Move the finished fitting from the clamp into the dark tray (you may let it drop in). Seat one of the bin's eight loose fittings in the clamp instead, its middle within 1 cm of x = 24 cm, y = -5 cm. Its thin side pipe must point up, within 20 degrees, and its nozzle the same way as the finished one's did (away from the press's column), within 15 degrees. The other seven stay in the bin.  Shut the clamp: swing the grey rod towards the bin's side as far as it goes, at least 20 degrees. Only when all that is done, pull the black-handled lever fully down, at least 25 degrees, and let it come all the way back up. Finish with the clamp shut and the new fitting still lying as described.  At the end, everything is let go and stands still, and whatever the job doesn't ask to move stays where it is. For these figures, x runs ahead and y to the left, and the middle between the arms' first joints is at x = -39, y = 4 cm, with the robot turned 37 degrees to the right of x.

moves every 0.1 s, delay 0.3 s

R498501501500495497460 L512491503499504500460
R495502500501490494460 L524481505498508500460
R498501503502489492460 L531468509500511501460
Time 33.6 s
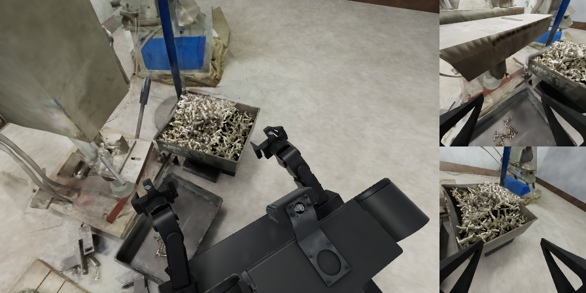C556 R543687390456536582579472554099e616707306 L438688333452539579586502551099e468706227

R500501505502493495465 L520470508503508501460
R498504504501492494481 L513469509504503502469
R494506502500488492494 L512468510501500502484
R498503506502489492500 L514461514504500502500
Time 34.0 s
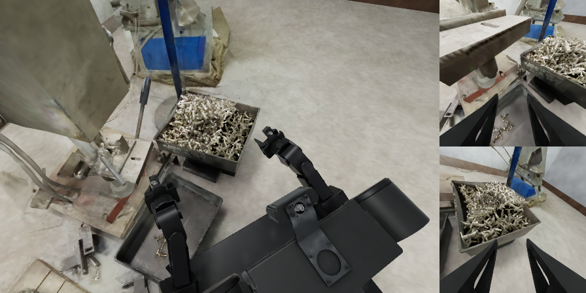C556 R542686390450537578571467562043e621705310 L446684335460543581590503543041e466706231

R499503506502489492500 L512456516507495502500
R496507503501488491500 L508460514506489502500
R497506505501489492500 L510462517507491501500
R497505505501489492500 L506461517507491502500
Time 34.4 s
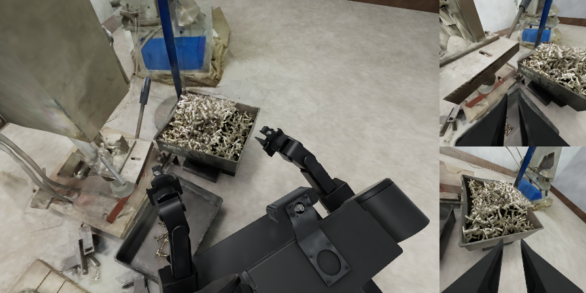C556 R540687390442541570558461571030e626701316 L448674337457542580589506545017e465705240

R497506504501488491500 L500463515505488502500
R498505505501489492500 L501467517505491501500
R499505507501488491500 L499472516505489502500e521494543
R497507505501485489500 L492479511504484503500e525494537
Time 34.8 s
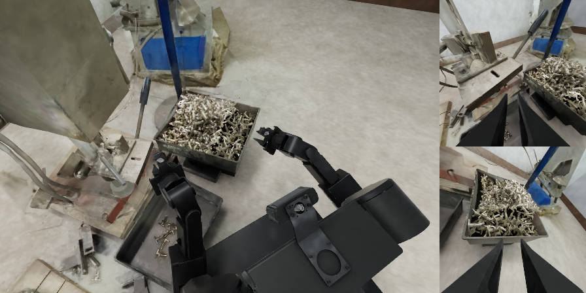C556 R538688390435546561541454579030e630695324 L449660341442535574580506560017e470705258

R498506508502484488500 L495486513504485501500
R498506508501484488500 L490488508504483504500
R498507508501484488500 L490494506503483504500
R498507507501484489500 L491497507502483503500
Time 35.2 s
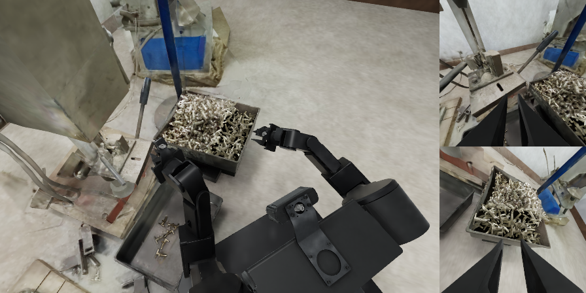C556 R535688390430553548519448584030e633688333 L447650345427527563566506575017e477703272

R499507508501485489500 L491497508502484503500
R500507508501485488500 L488497506503483503500
R499506508501485488500 L485501503502482503500
R499505508501485489500 L485502504502482503500e498489517
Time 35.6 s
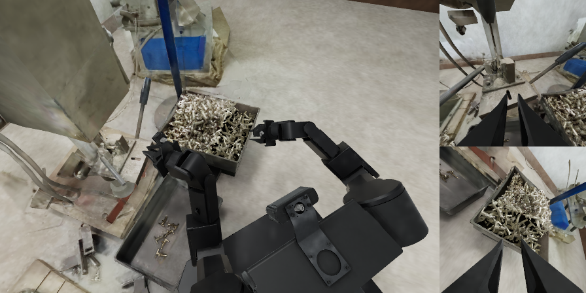C556 R532689391428562532489445583030e633678345 L442647346411518542544506590017e483701280

R499506509501485489500 L485501505502483503500e494488517
R500507510501485488500 L485499506501483504500
R498506508501485488500 L484500503501482504500
R494505506500485489500 L485503505502482503500
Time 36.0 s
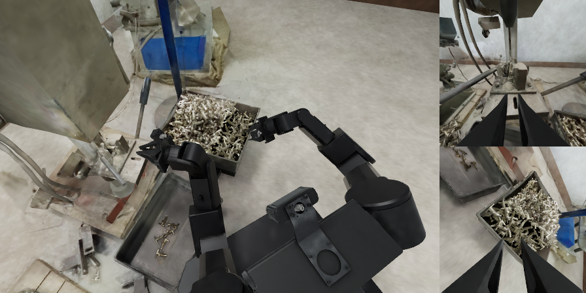C556 R530690391432572516461446575030e628670355 L437647345402511518519503598017e485698286

R491505503500484490500e480468524 L487502507501490501500
R492505503500484490500e482460525 L486502509
R499505505502484487500 L488499504e485495501
R503506507501485487500 L488497502e484495501
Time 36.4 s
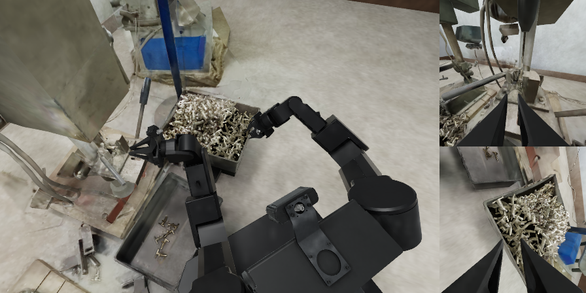C556 R529692393442581503437452562030e621661363 L430647345400504494494500600017e484694292

R499506504500484488500 L488494501
R497506502501484488500e475447518 L493495503
R497506502502484488500e471448515 L498496504
R501507504502484486500 L499496503
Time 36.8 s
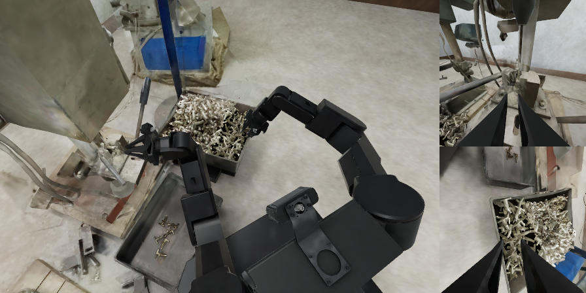C556 R526692394454589492418462543030e613645372 L426648346400506492492501600017e481692293

R502508504502484486500 L500495502
R500507503502484487500 L500495502
R498512503502489491500 L500495502
R497517504502494494500 L500494502
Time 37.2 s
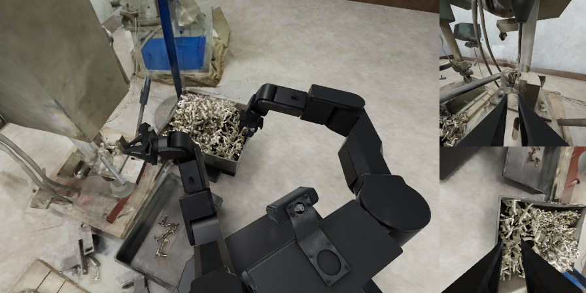C556 R524693394471594485406474520030e603627377 L425648346400506492493501600017e480692293

R499519502500497495500 L499496501
R502514501499499496500
R502512501
R503512501
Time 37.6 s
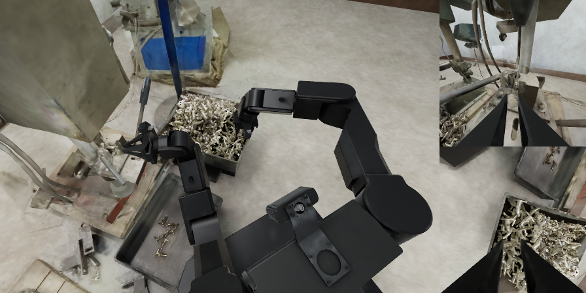C556 R522697395482597484402483504030e593620378 L425647347400506493493501600017e480692294

R503514500
R502515497
R502515498
R502511499
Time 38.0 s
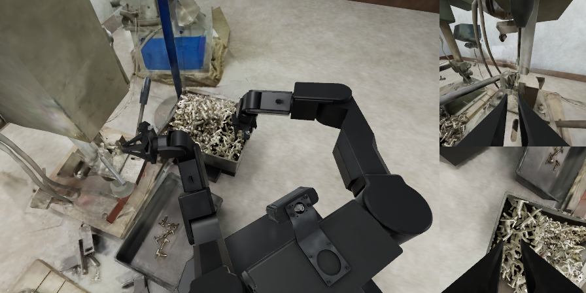C556 R521699395484597484401484503030e591621378 L424647347400505493493500600017e479691294

R502510500
R502509500
R503509499
R503508499
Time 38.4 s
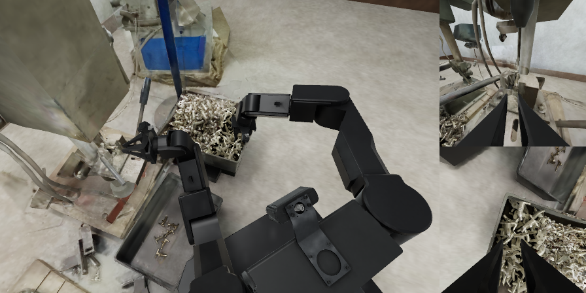C556 R521702394484597483401484503030e590623378 L424647347400505493493500600017e479691294

R503507500
R503506500
R503506500
R502506500
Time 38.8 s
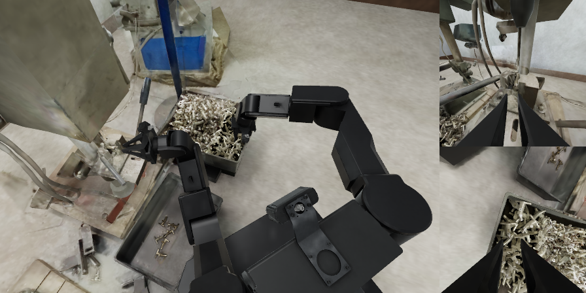C556 R521703394484597484401484503030e590624378 L424647347400505493493500600017e479691294

R502505499
R501503499
hold
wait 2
R500508500 L497499501
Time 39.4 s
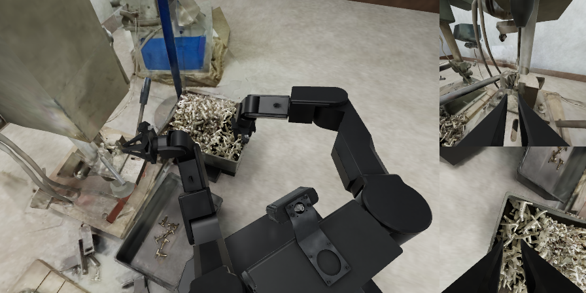C556 R521704394485597483401485503030e589625378 L424647347400505493493500600017e479691294

R500513499 L493499502
R500513498 L493498502
R499510498 L494498501
R498507500 L495499501
R498508498 L494499501
R498508498 L494498501
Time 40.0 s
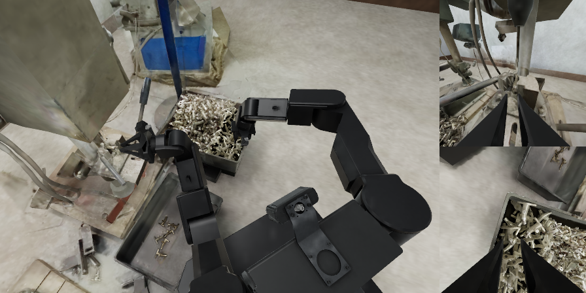C556 R521708393485597483401485503030e589627378 L422647347400506493493500600017e478691294

R498505499 L496498500
R498504500 L496499500
R498505500 L494499499
R499505499 L494499499
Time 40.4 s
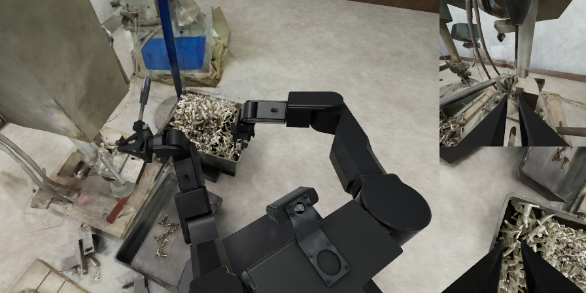C556 R521711393485597483401486503030e588629378 L421647348400506493493501600017e476690294

R499503499 L497498499
hold
L499498500
L499498500
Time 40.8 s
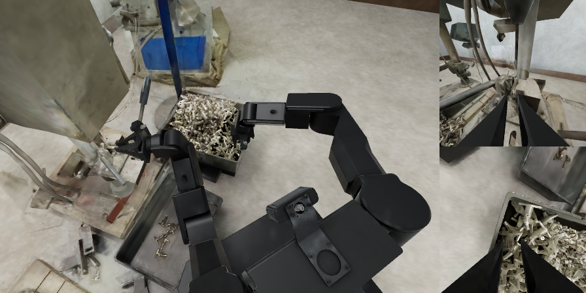C556 R521713393486597483401486504030e587630378 L419647348400506493493501600017e475690294

L499498500
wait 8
R500500500500500500471 L500498500500500500483
R500500500500500500471 L500498500500500500482
R500500500500500500484 L500500499500500500493
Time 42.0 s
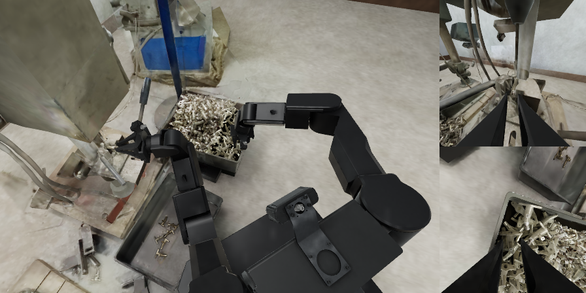C556 R521713393485597483401486503030e587630378 L419647348400506493493500600017e475690294

R500500500500500500495 L501503499500500500493
R500500500500500500495 L500503499500500500493
R500500500500500500495 L500503499
L500503499
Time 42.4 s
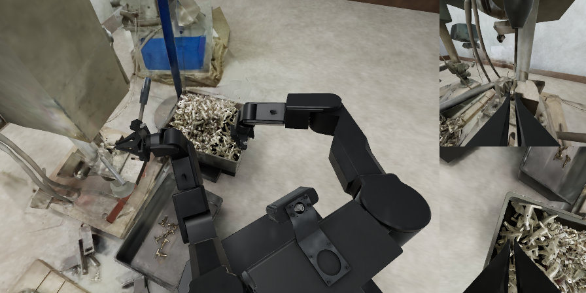C556 R521713393486597483401486504007e587630378 L419646348400505493493500600007e475689294

L500503499
R499493500 L501500499
R498486500 L501497499
R495472499 L501491498
R491459500 L501486497
R489466497501498503495 L502488497
R487474495499502503495 L501485497
R488478490495506501495 L500482497
R484479493494511502495 L502480490
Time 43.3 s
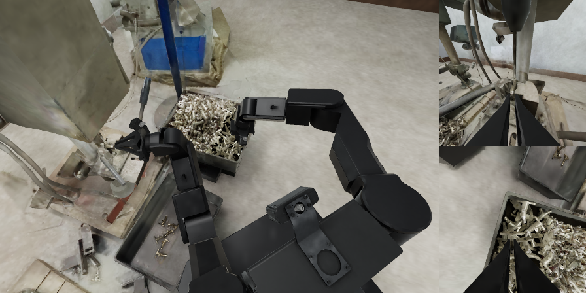C556 R520705394487598484401487505006e587626378 L419645348400506494494502600007e475689294

R483483496493515502495 L504482482
R486489500493516502495 L518489483
R490496498492514501495e496508499 L531496487e530511499
R490496497492513502495e496505499 L538507494e538514499
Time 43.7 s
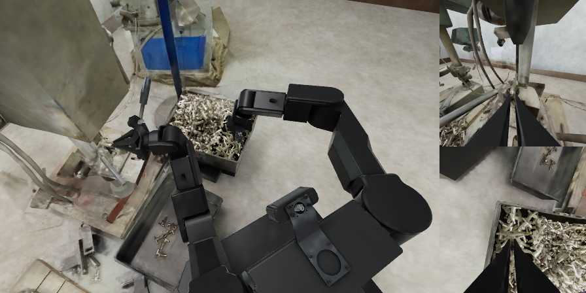C556 R516697391484597480402487517006e586625378 L420640346400505494494502600007e475689295

R490492502495515501495 L540513504500511496493
R487489500492518502495 L534509506500518498493
R483493496489519503495e496515498 L533506504501519500493
R487494502491519500495 L532507505501519500493
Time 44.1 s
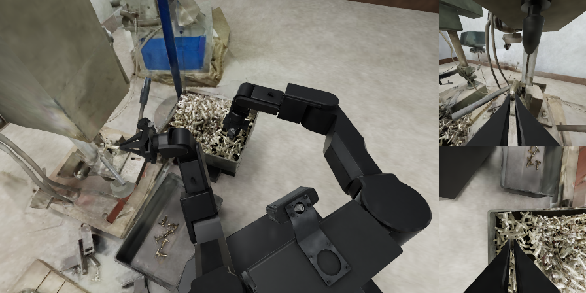C556 R512695390480595476408490537006e584629378 L429638343400505495495501600007e482692294

R492495506492520500495 L530508505501519501493
R497497507494518497495 L529512504501519500493
R498491508495518498495e503473502 L525518501500518501493
R498490509494519499495e506478502 L523522499499518502493e482514466
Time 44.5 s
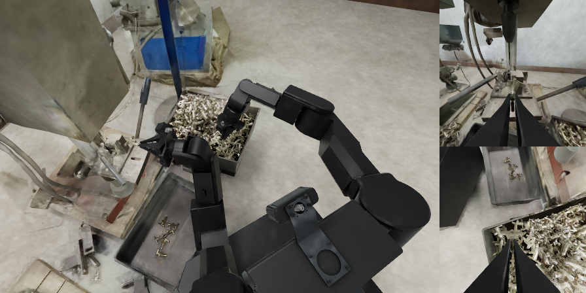C556 R504691387468589468421493561006e583633377 L442641347403507522522500598007e486697288

R500492505495516498495 L519530495497516505493e475514457
R496492498494515499495 L515532493496515509493
R497492495496508500495 L511526494496510506493
R499490496497506501495 L510527492496509505493
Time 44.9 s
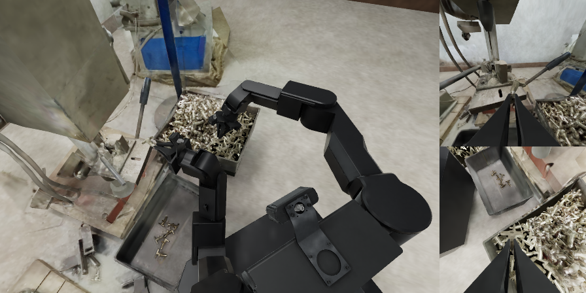C556 R499690388460586469441502581006e582626378 L451648349412506546546501589007e482702278

R497489499495511501495 L509528493498511506493
R497489497495510501495 L509534491496510506493
R497490495495509501495 L505539489494510506493
R495489494495510501495 L508536492496512506493
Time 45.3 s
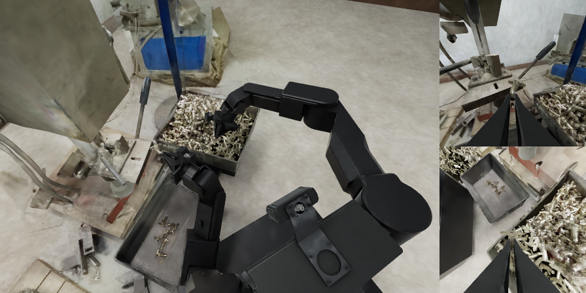C556 R496688388455584469456509589006e583625378 L454658348420499560559509580007e473705264

R497491494495509500495 L507535490495510506493
R496490493494509501495 L507538489494510506493
R495490494494511501495 L508539491495511506493
R497491494495509501495 L506540490494510506493
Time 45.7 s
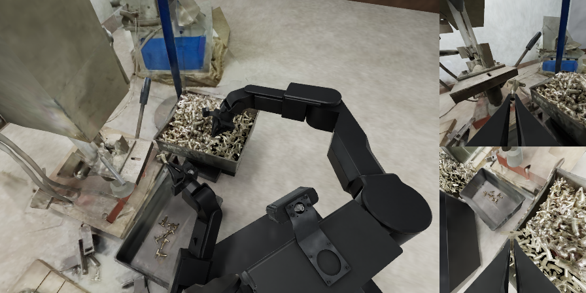C556 R493686388450582471472516595006e585625378 L456671345430495571569519569007e465705249

R497491493495509501495e511505500 L505543491494510506493
R495490494494511502495e511506500 L507541492495511506493
R494491491493510503496 L506542490493509506493
R495492491493511501496 L504529492494505503521
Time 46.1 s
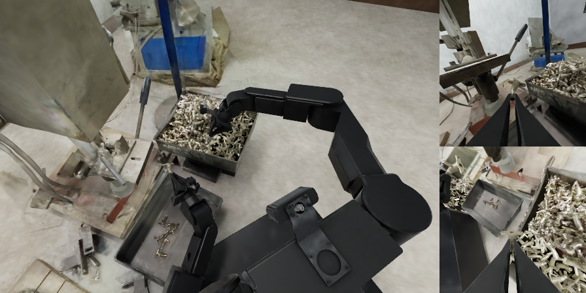C556 R490685388446581475488522597006e586625378 L458683342442491581577528558007e458702237

R492490491492514502496 L503515497497502500521
R492489490492513502496 L511497511500499504518
R495491490493510502496 L518490522501498508500
R495492491494509502496 L523485531503498509500
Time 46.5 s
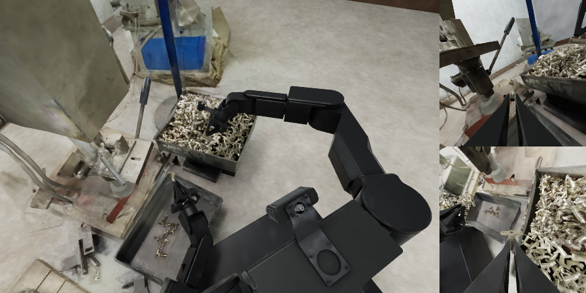C556 R486682387441578479508531595006e588627378 L459694339451492587580536548017e455700231

R497494492496505501496 L515488524503499505500
R497494491496505501496 L513490522502499505500
R494492492495508502496e502507500 L517489525501498509500
R492491489494509502496e501508499 L520483533503498511500
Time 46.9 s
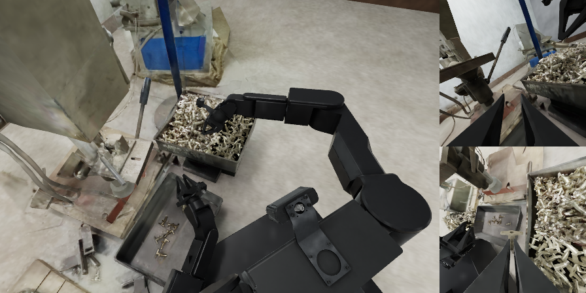C556 R483680386437576483523539589006e588628378 L464690346450485585574544551027e458702237

R493493488496504502496 L517487525503500505500
R492493486496503502496 L514491522501499505500
R490491488495507502496 L517488524501497509500
R489491487494508502496 L519483531502498510500
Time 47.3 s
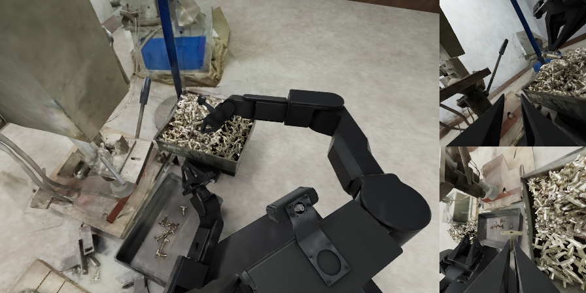C556 R482679387435575488536544582006e588629378 L469684354450476583567550555027e462704247

R491492486496503502496 L518486525502500505500
R489491486495506502496 L505493516e507500515
R488490489493513502496 L497497513
R484488485492514502496 L493495513
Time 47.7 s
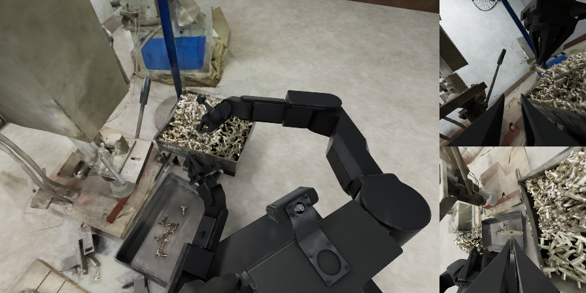C556 R479678387434574492545548575006e587630378 L475680362451469581560556557027e466704256

R482488481491513503496e486519497 L492491513
R483488483492512503496e486523496 L495491511
R486490485493510503496 L497495509
R489489488495507502496 L499496507
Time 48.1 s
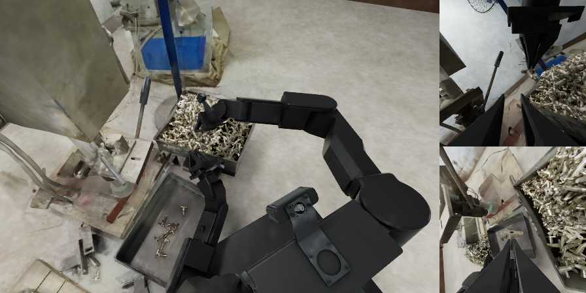C556 R476676387433574501561555558006e583632377 L474679366452470582559558556027e467704260

R493489491498503503496 L499496506
R493492491497503502496e493515496 L500495505
R494494491496506501496e490519494 L500496504
R489493488495506503496 L501496504
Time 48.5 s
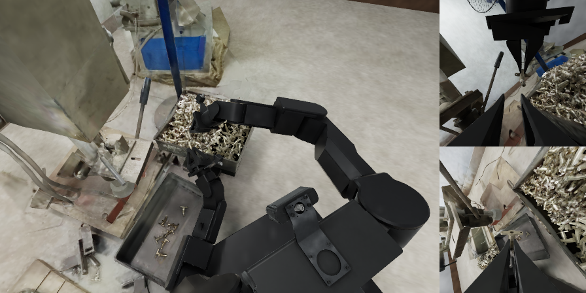C556 R471673385432573506568560543006e578639376 L473678368452469582559558556027e466703262

R489491488495505503496 L501496504
R494491493497503502496 L501496503
R497494494 L500498501
R499497496
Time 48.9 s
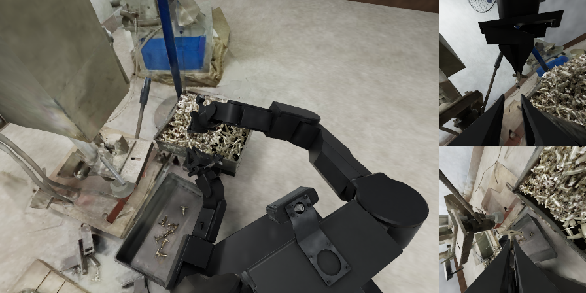C556 R469673384433573509572562532006e574644374 L473678369452469582559558557027e466703262

R499497496
R499497496
R499497496
R500497497
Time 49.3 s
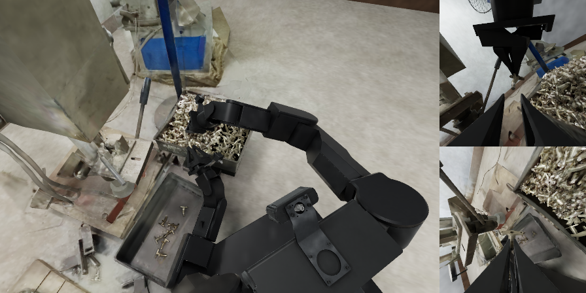C556 R468672383432573510572563530006e573644374 L473677369451469582559557557027e466703263

R500497497
R500498498
hold
hold
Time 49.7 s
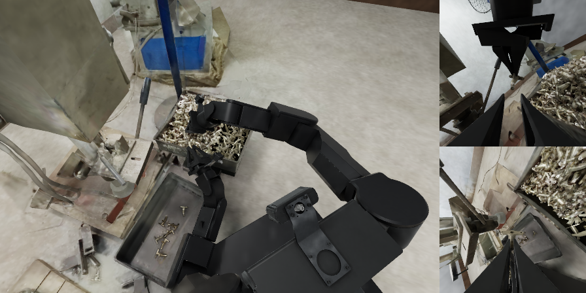C556 R468671382432573509572563530006e573644374 L473677369451469582559557557027e466703263

hold
L495499504
L492497507
L492495507
L494495506
L496498506
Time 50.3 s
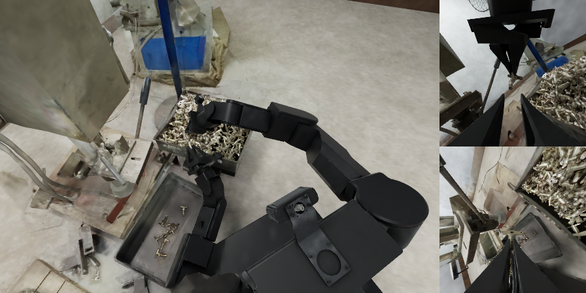C556 R468671382432573509571563530006e573644374 L472678370451470582560557557027e466702263

L496498507
L496497506
L497496506
L497497506
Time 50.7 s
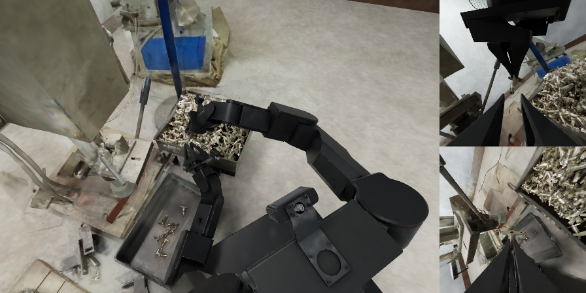C556 R468671382432573509571563530006e573644374 L470676372451469582559557557027e465701265

L498497504
L499498503
L500499501501500501491
L500499501501500501491
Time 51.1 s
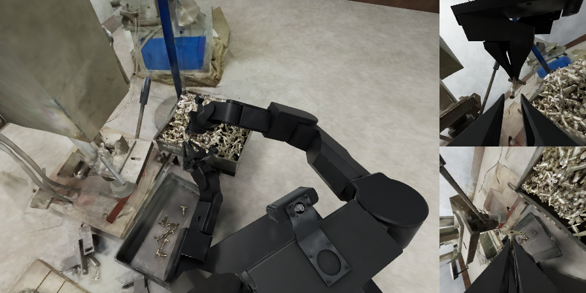C556 R468671382432573509571563530006e573644374 L469676374451469582559557557027e465700267

L500499501500500500488
L500498501500500500494
L500497500
L500498500
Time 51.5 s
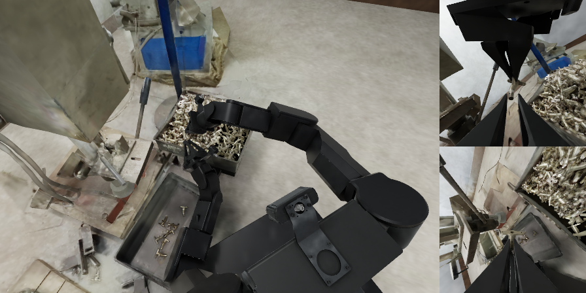C556 R468671382432573509571563530006e573644374 L469676375452469582559557557016e465700267

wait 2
L500500500500500500496
hold
L500500500500500500490
L500499500500500500492
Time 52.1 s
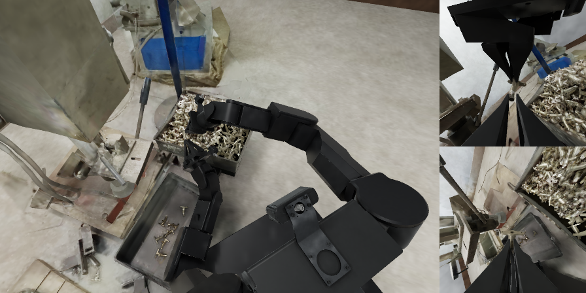C556 R468671382432573509571563530006e573644374 L469675375452469582559557557010e465700267

L500500500500500500493
L500500500500500500493
L500500500500500500493
hold
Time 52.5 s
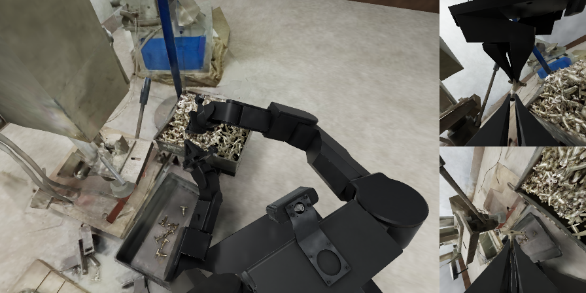C556 R468671382432573509571563530006e573644374 L469675375452468582559557557007e465700267

R500500499500500500516
R500500499500500500516
R500500500500500500513
hold
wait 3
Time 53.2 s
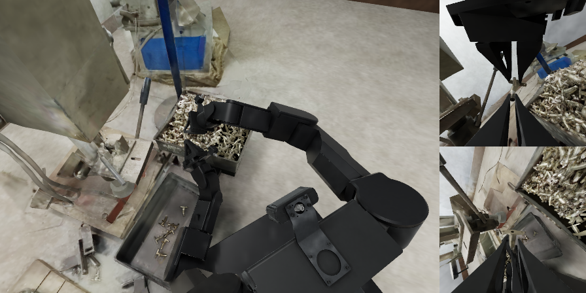C556 R468671382432573509571563530019e573644374 L469675375452469582559557557007e465700267

R506495500
R511489499
R518480498 L494493488500499499493
R523474501 L488487476501498499493
R521472501503500502500e517497503 L487481469503499500493
R525467499502500502500e518496503 L485484470503493496493
